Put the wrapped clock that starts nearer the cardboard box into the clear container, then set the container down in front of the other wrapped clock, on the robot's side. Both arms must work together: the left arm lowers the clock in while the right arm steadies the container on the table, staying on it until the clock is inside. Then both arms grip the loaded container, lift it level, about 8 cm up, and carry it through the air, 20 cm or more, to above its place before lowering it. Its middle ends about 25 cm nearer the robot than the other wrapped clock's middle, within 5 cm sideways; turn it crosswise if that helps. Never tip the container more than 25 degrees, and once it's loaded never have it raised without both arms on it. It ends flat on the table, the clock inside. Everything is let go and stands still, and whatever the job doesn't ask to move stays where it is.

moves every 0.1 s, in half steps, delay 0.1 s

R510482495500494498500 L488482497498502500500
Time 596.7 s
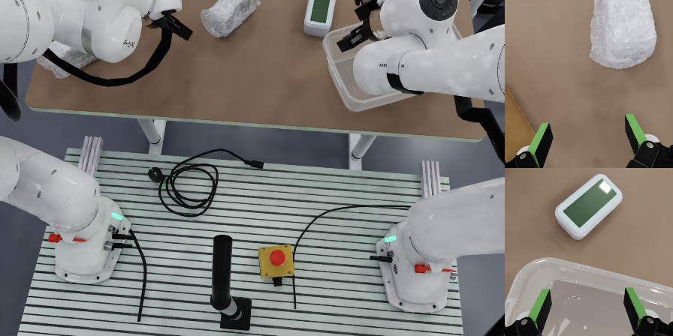C569 R565711419486586549583483554088e602599293 L451717428520588542582509443088e397601310

R517462491498488494500 L473464494498504500500
R548450474495470488460 L431458485494510500500
R569452460493456483460 L398468476492514503500
R589478453490452481460 L377490472490516501500
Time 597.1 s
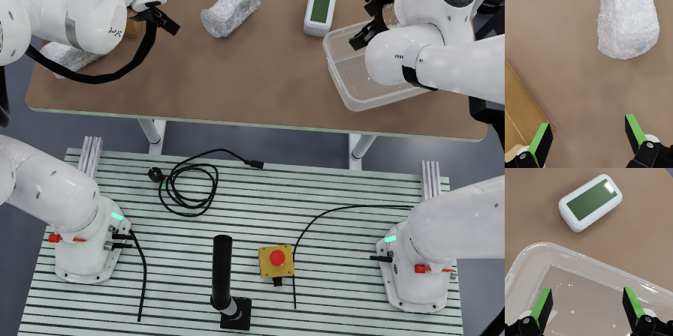C569 R574703415484589544568478570075e608600285 L438710425521590538578508438088e391602303

R588496451492450479469 L381496471490516501500
R589508453492450479478 L381504471490516501500
R591506453492450481488 L380502475492516503500
R588502451492450481500 L378502474490516503500
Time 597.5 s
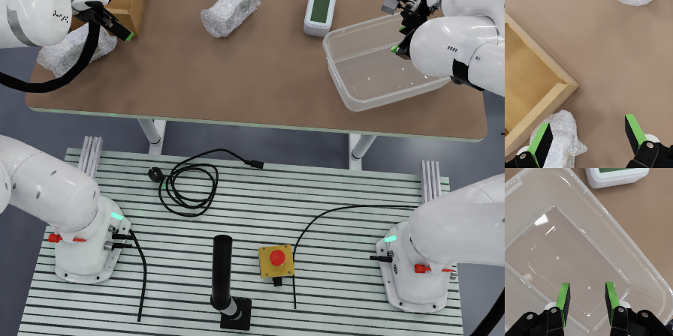C569 R592703405485594532533474591043e617603274 L413710420523593529570505429088e382605293

R591504453492450481500 L380502473490516503500
R591506453492450479500 L392500478492516501500
R593504453492450479500 L404502479494514500500
R583502457494456480500 L437502487494508500500
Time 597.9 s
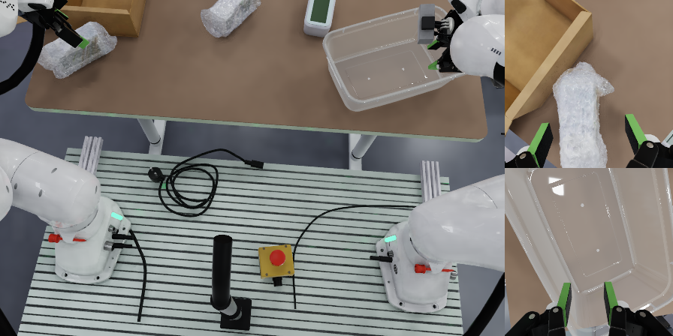C569 R611704395490597521492478597043e622607266 L389711415525594521562501421088e378607289

R573502462495462484500 L459500493496504502500
R548502476497474490500 L488500499
R531502486498484494500 L494502498
R512500495500492496500
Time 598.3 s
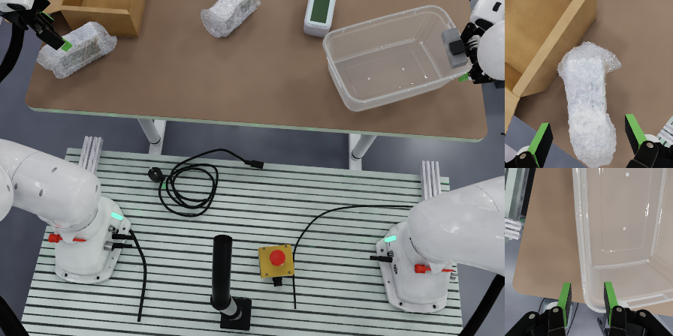C569 R622705389494598517471482594043e624609262 L385711414525595519561500420088e377607289

R504500498
hold
hold
R500510502 L502514502
R500524504 L506528504
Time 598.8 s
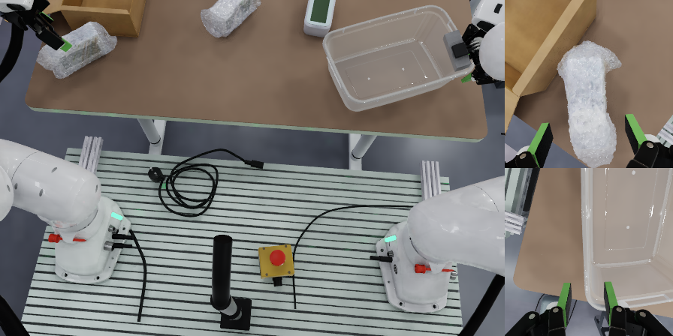C569 R623706389494598517470482594043e624608264 L384713414525595519560500420088e378606291

R503542508 L509546507
R503548510500502500500 L511554511
R503542510 L509548509
R501534508 L509540509
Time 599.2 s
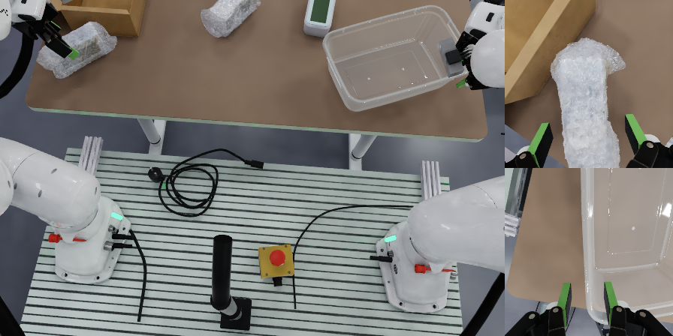C569 R623715390495598517471482594043e623606268 L386723415524595519560500420088e378605297

R500520506500500500460 L507524508500498498460
R500514504500500500460 L502516506500498498460
R502506502500500500460 L502506504502500500460
R502504502500500500469 L500500502502500500460
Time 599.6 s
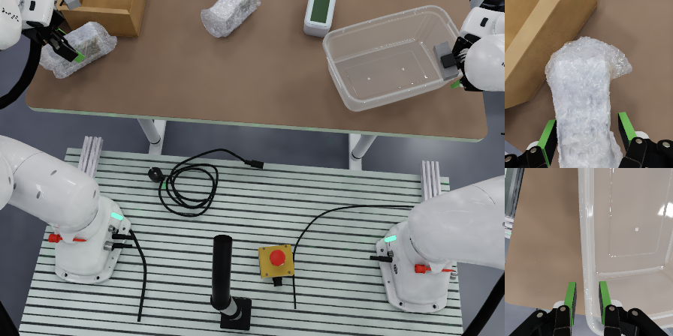C569 R623717391495598517471482594022e623605271 L387725415525595519561500421064e378604300

R500502502500500500479 L502500502500500500460
R500502500500500500488 L502500500500500500460
R500502500500500500488 L502500500500500500460
R500502500500500500488 L502500502500500500460
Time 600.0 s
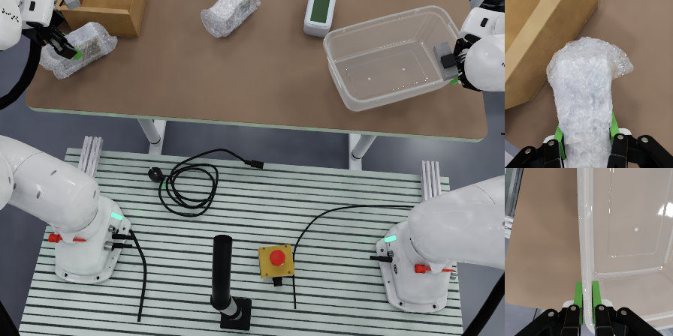C569 R623717391495598517471482594013e623605271 L387725415525595519561500421048e378604300

L502486496500500500460
L501472492
L501440486
L499420484
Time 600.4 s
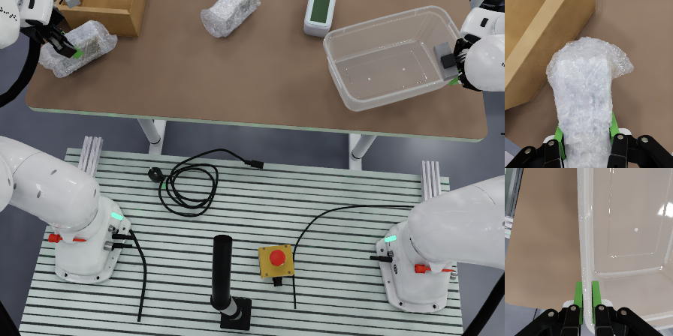C569 R623717391495598517471482594013e623605271 L387720414525595519561500421048e378606295

L503410486
L505414490
L505430492
L504442494
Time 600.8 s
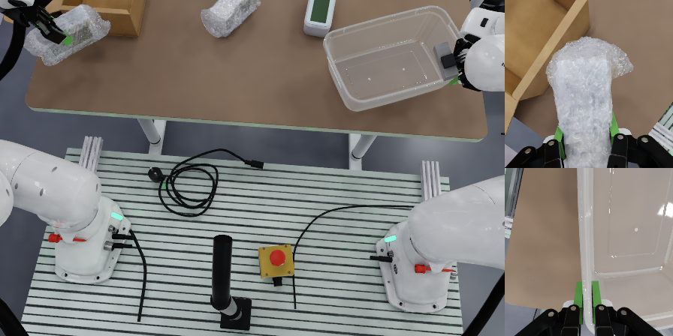C569 R623717391495598517471482594013e623605271 L389703412525595519561500421048e377609284

L500470494
L500490498
hold
hold
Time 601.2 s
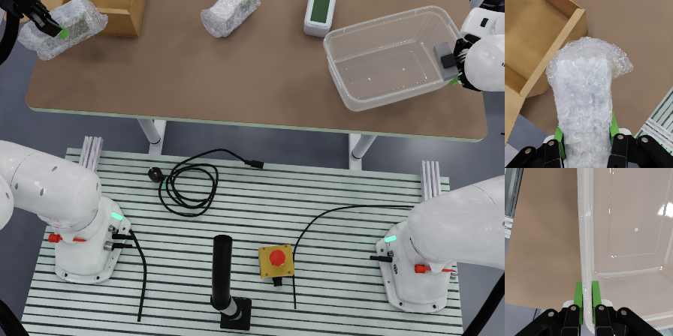C569 R623717391495598517471482594013e623605271 L389700411525595519561500421048e377610281

L496496502
L496496502
hold
hold
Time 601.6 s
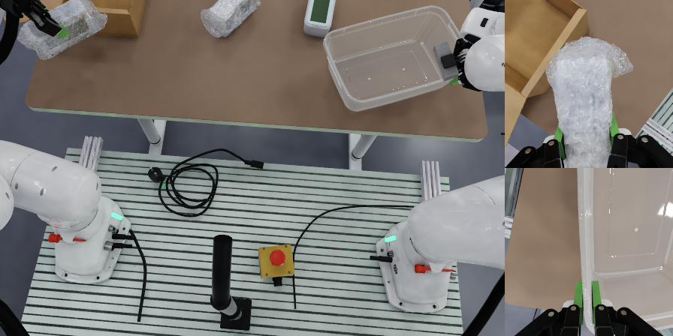C569 R623717391495598517471482594013e623605271 L389699411525595519561500421048e378610281

hold
L518496499
L536494499
L580490498500504498490
L608486495
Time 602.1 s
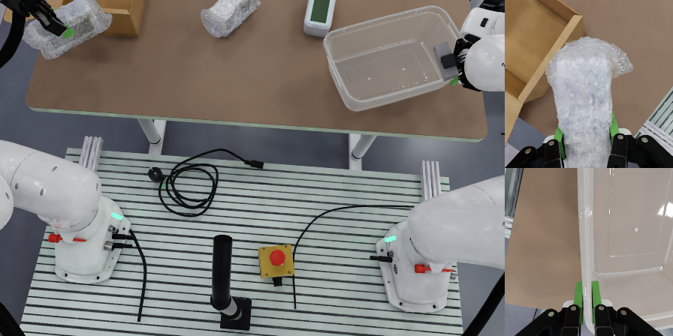C569 R623717391495598517471482594013e623605271 L396698411525595518560500420048e378609282

L626482496500506498490
L626482496
L626484498500506500490
L628490498502506500490
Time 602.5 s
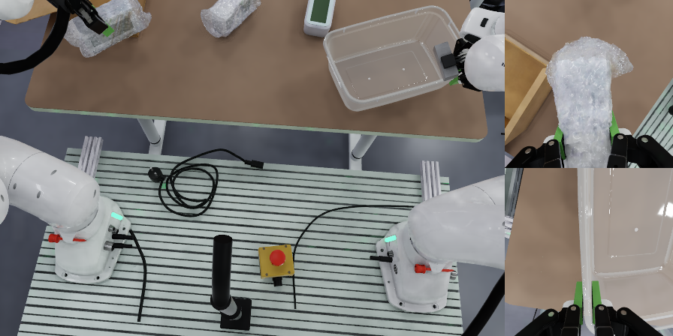C569 R623717391495598517471482594013e623605271 L422695410526595517556500417048e378608285

L628494500500506498490
L626496498500506498490
L626496500500506500490
L628498500500506500490
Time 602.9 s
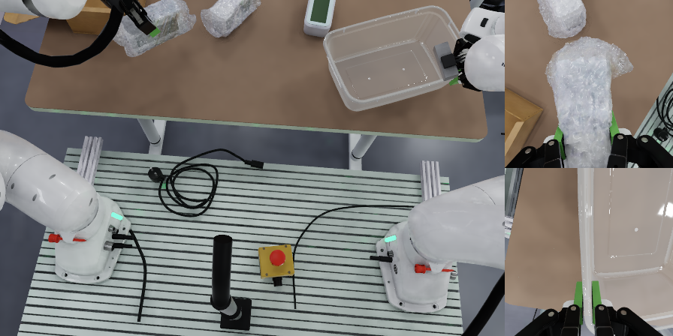C569 R623717391495598517471482594013e623605271 L453694409527595516551500414048e383604295

L628498500500508498490
L626498500500508498490
L626498500500506500490
L628498498500506500490
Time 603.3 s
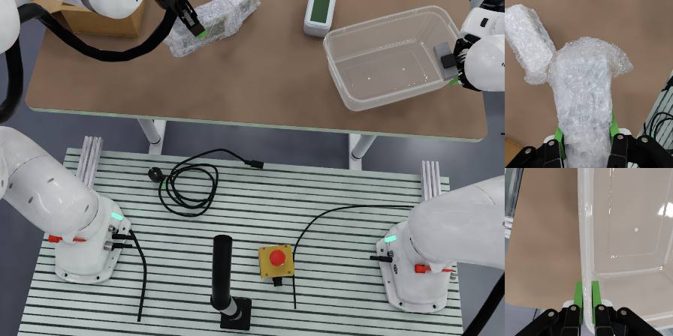C569 R623717391495598517471482594013e623605271 L480694408527595514546500411048e393602306

L628498500500508498490
L626498500500508498490
L626496500500506500490
L628496500500506500490
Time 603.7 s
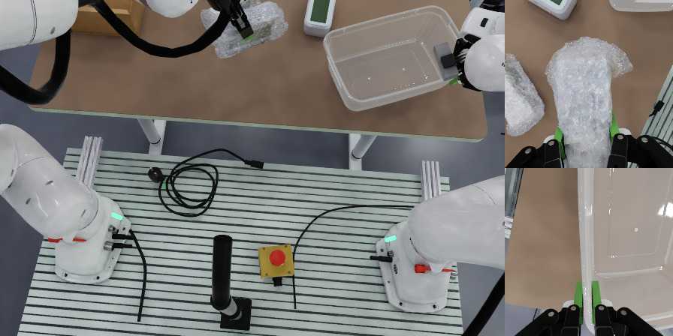C569 R623717391495598517471482594013e623605271 L507694407529595512540500408048e406602318

L626496500500506500490
L625498502500508500490
L627496502500508500490
L628496500500506500490
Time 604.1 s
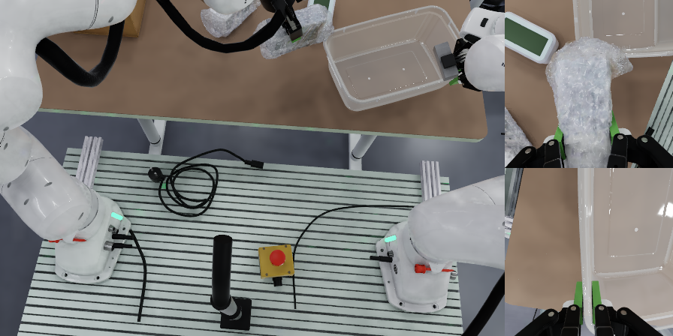C569 R623717391495598517471482594013e623605271 L533694407530595510535499406048e421606329

L626496500500506502490
L626496500500508502490
L629496502500508500490
L629496502500506500490
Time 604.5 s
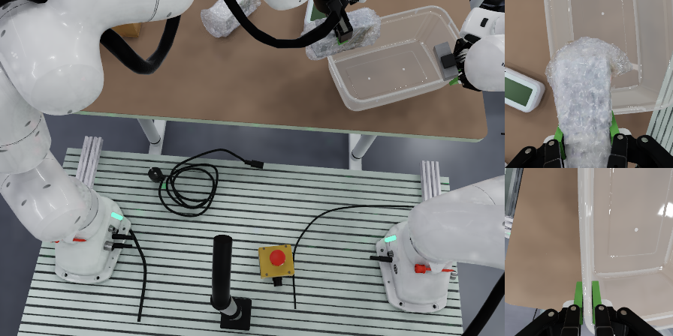C569 R623717391495598517471482594013e623605271 L560695406530595509529499404048e438617339

L622504500500506500490
L618510501502506502490
L577540504
L540562503500502500490
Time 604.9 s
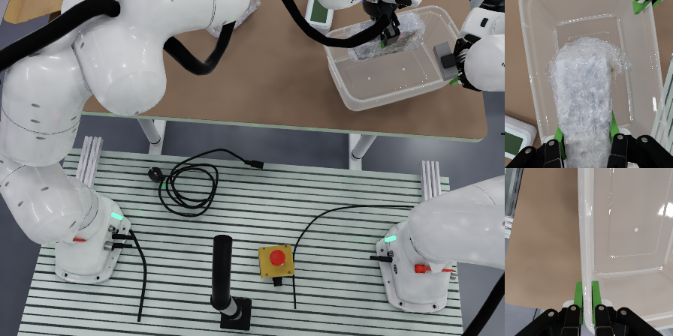C569 R623717391495598517471482594013e623605271 L580701405530595508526500403048e451630345

L508572505
L502568504
L502564498
L502562498
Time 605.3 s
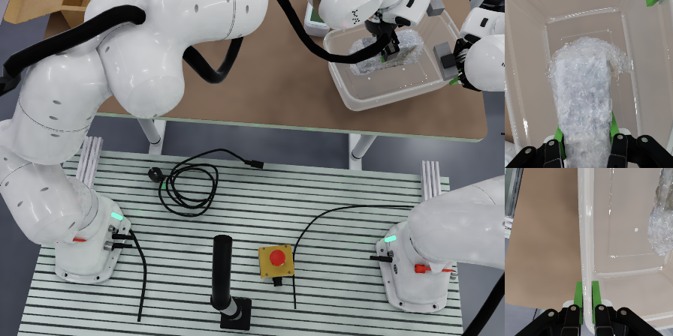C569 R623717391495598517471482594013e623605271 L581715405530595507525499403048e455635347

L502548502
L500536504
L500520502
L500512502
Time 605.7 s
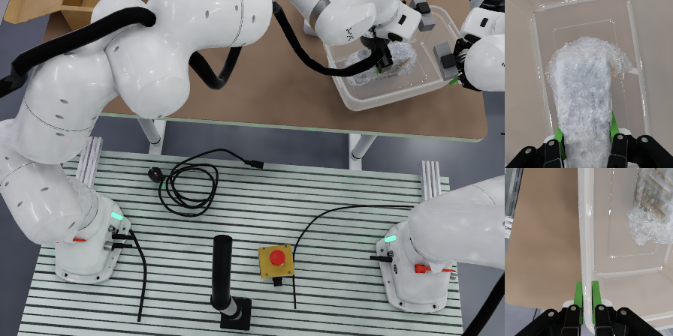C569 R623717391495598517471482594013e623605271 L581724405530595507525499403048e456637348

hold
hold
hold
hold
L500502502502500500529
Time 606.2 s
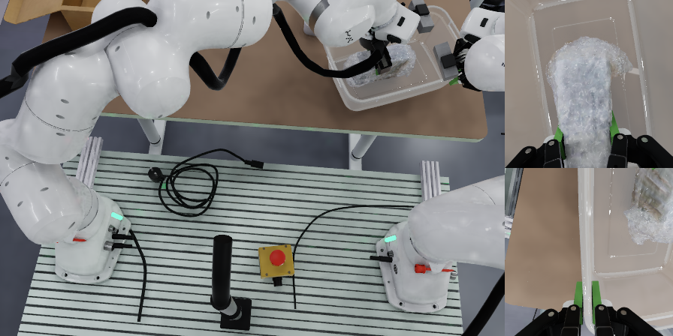C569 R623717391495598517471482594013e623605271 L581724406531595507525499403048e456637348

L500502500502500500529
L500500500500500500529
L500494498500500500522
L498472498498500500511
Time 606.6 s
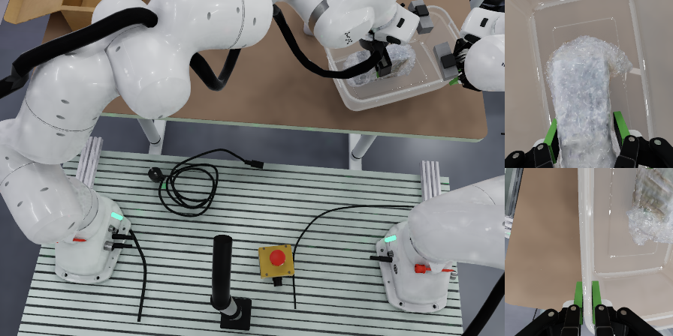C569 R623717391495598517471482594013e623605271 L581724406531595508525500403075e456636348

L494454496
L488422499
L484406499496500500500
L457424519490500501468
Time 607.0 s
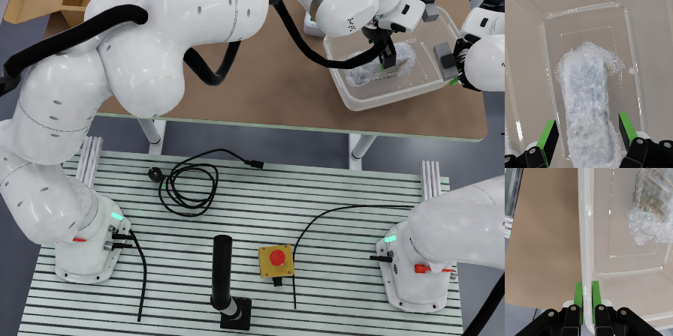C569 R623717391495598517471482594012e623605271 L578708407531595506526498403075e452632348

L437454541486500501468
L423488560484500501470
L424498556484500501482
L433500545486500501492
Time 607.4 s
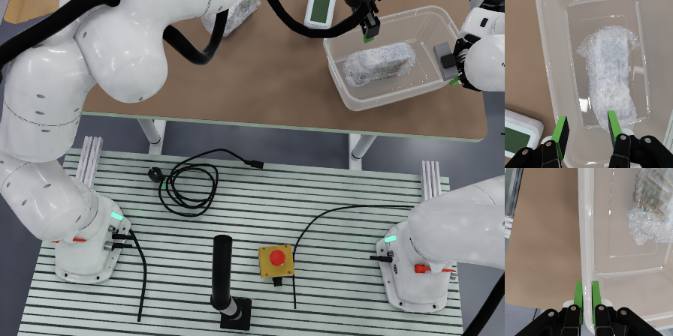C569 R623717391495598517471482594012e623605271 L564704417529596498527489404044e446629351

L439500543488500499500
L460500525492500499500
L475500514
L494498498
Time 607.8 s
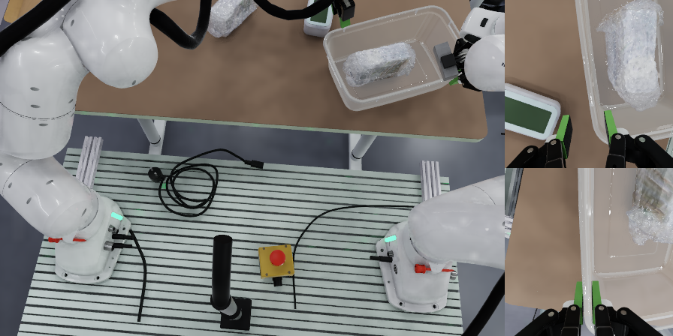C569 R623717391495598517471482594012e623605271 L555705425530595493528484405044e442628355

L498496496
L500498496
hold
hold
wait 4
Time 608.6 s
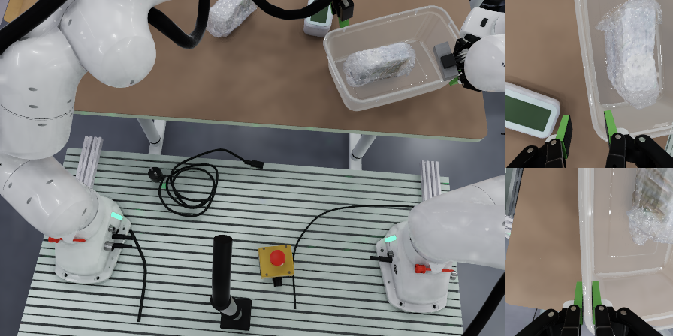C569 R623717391495598517471482594012e623605271 L555705424530595492527484405044e442628355

hold
L504512498498500500500
L508526497
L516544495
L520550494
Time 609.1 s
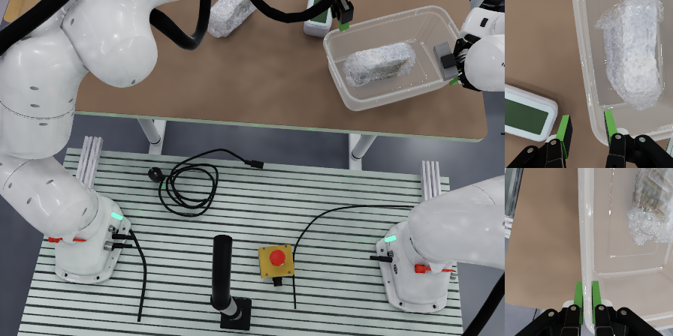C569 R623717391495598517471482594012e623605271 L557711423530595491527483405044e443630356

L517544493498500500500
L512534495
L508520499500500500460
L508512499500500500460
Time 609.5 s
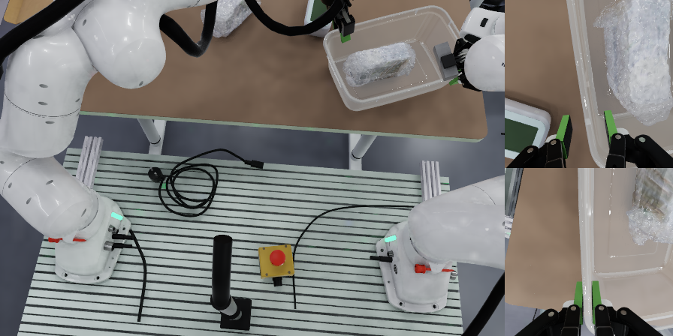C569 R623717391495598517471482594012e623605271 L559717422530595490527482406037e445632357

L504506500500500500460
L502504502500500500470
L502500502500500500480
L500502502500500500487
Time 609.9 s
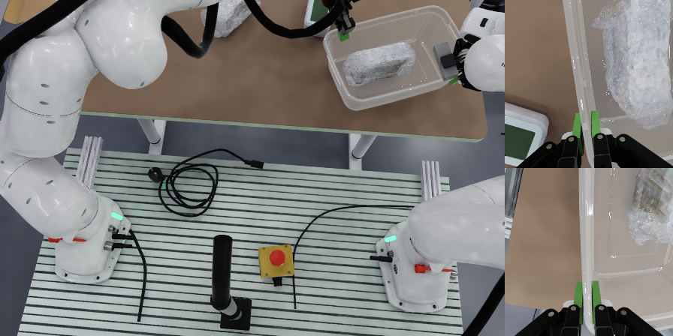C569 R623717391495598517471482594012e623605270 L559717422530595490527481406013e445632357

L500502502500500500487
R502492500 L500492502500500500487
R502482500 L500482502
R500456500 L500456502
R500432498 L498434500
R500416498 L498418498
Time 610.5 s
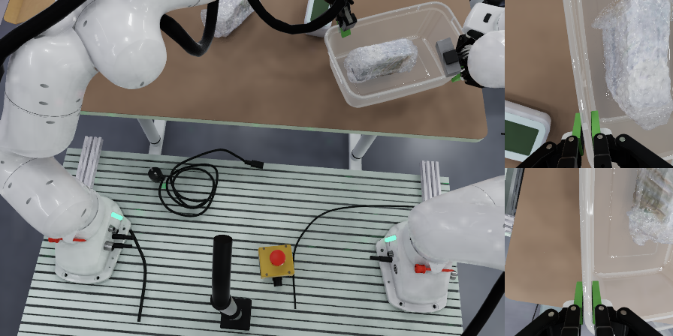C569 R623708391495598517471482594012e624607267 L559708422531595490527481406013e444631356

R502416496 L498418498
R502436496 L500440498
R502456496 L500458498
R502482496 L500484500
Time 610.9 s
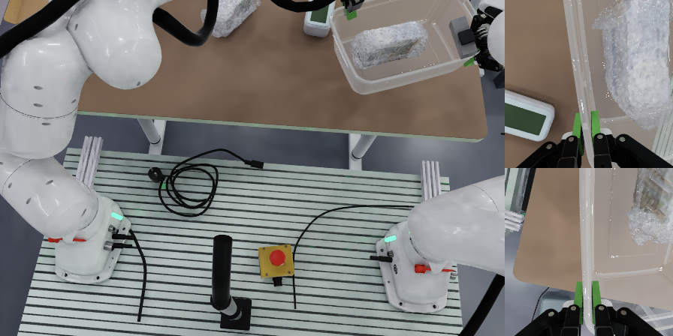C569 R623697391494598517471482594012e624609262 L559697422531595490527481406013e444630355

R502490498 L498492500
R502496498
R502496498
R502496498
R502496498
R502496498
R502496498
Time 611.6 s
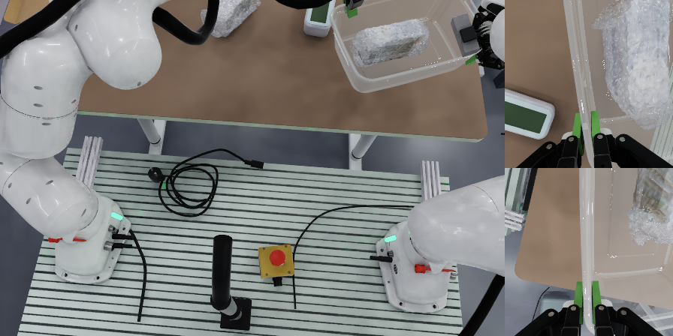C569 R623696391495598517471482594012e624609262 L559696422530595490527481406013e444630355

hold
hold
R488498495 L488502499
R475498492500502500490 L476502498
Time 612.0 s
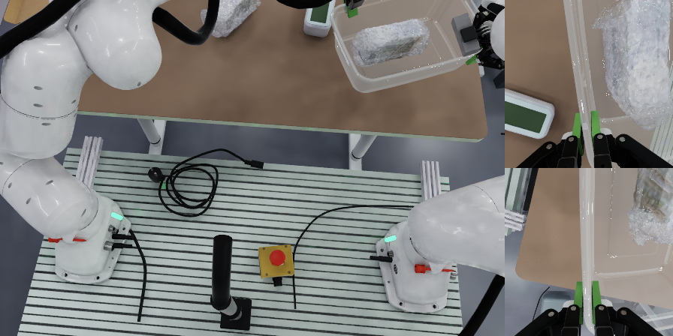C569 R622696390495598517471482594012e624610260 L558696422530595490527481406013e442627354

R443498484500506500490 L448502496502504502490
R420498478500508500490 L427500496500508500490
R397500472502510500490 L405502493500510498490
R389500471502510500490 L399502492500510498490
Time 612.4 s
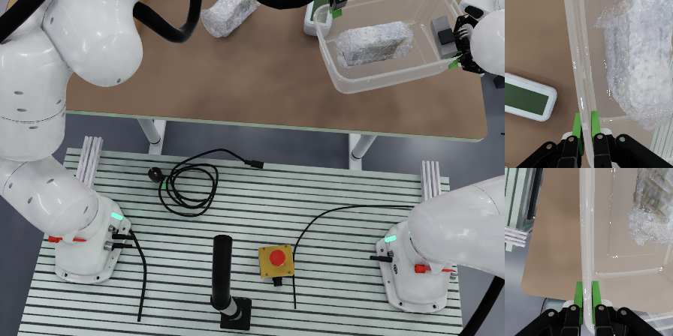C569 R604696386496598517477482596012e623611258 L542696421529595489522482404013e433619350

R385502471500510500490 L395504490500510498490
R387500471500510500490 L397502490500510500490
R390500473500510500490 L401502492500510498490
R391500470500510500490 L403502490500510498490
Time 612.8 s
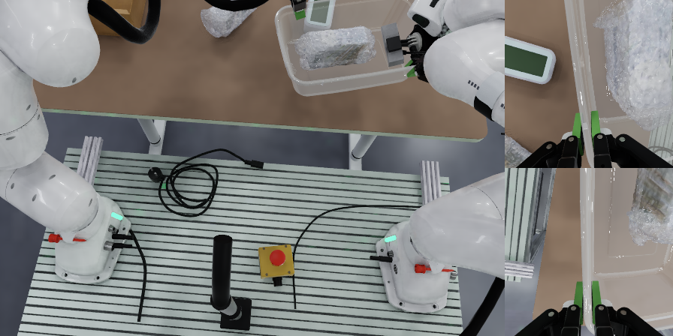C569 R583696381497598518483482597012e623612257 L524696420528595487516482403013e423611343

R393500472500510500490 L403502492500510498490
R394502474500510500490 L403502494500510500490
R396502476500510500490 L405500493500510500490
R398502476500510500490 L407502493500510498490
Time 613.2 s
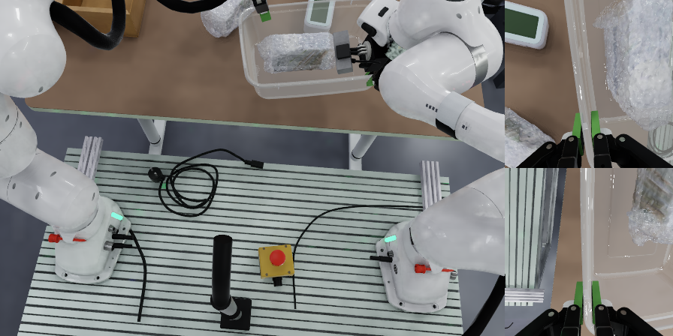C569 R557696374498598518490482598012e620608262 L502696418527595485508482402013e414605334

R400502476500510498490 L409502493500508498490
R400502476500510500490 L411500493500508500490
R402500478500510500490 L413500493500508500490
R404500477500510500490 L415500495500510498490
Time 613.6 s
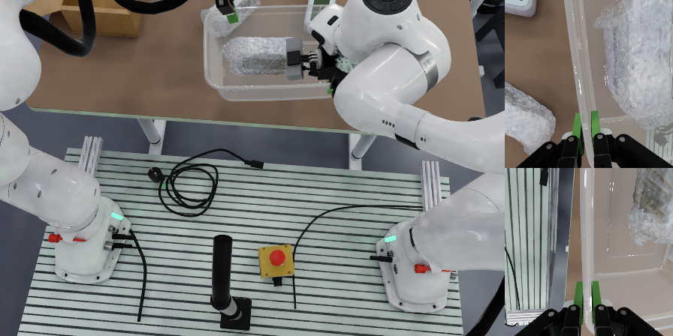C569 R539696370499598519496481598012e615605268 L486696416526595483502482402013e409603327

R402502478498510500490 L415502493500510498490
R402502478498510500490 L413502493500510500490
R404502477500510500490 L415502495502508500490
R406504477500510498490 L417502494502508500490
